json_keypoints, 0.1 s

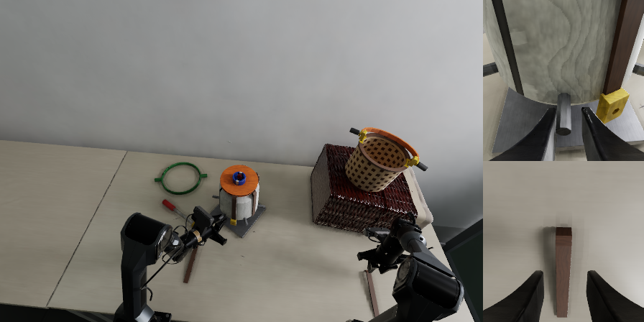R 222 -430 72, -18 0 -98, 1 -100 0, 32. L 363 115 75, 74 -58 -36, -61 -79 2, 19. Camera -111 36 962, 66 2 -75, 6 -100 3
{"right": {"points": [243.8, -430.6, 190.4, 221.6, -404.2, 72.5, 222.3, -456.4, 72.3]}, "left": {"points": [274.7, 184.3, 117.9, 351.1, 99.6, 75.7, 374.8, 130.5, 74.8]}}

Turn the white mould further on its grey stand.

{"right": {"points": [243.9, -430.6, 190.5, 221.7, -404.1, 72.6, 222.4, -456.6, 72.3]}, "left": {"points": [251.0, 151.2, 119.9, 343.4, 84.1, 78.4, 360.2, 118.2, 78.1]}}
